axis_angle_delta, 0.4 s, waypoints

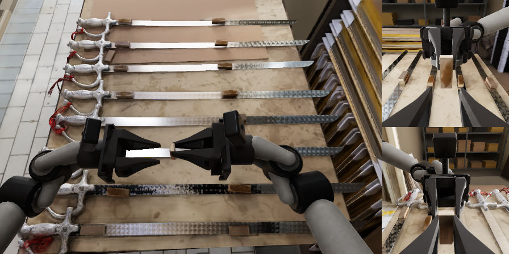R 476 -10 138, -1 100 1, 100 1 0, 15. L 476 36 117, 1 -100 -1, -100 -1 -1, 30. Camera 313 -33 552, 45 0 -89, 0 -100 0

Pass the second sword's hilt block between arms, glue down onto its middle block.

right position: 0.5 -4.6 -0.1; rotation: -1.00 -0.01 -0.03 25.4; gripper: 0.8
left position: -2.8 4.1 -0.8; rotation: 1.00 -0.02 -0.01 29.5; gripper: 3.1
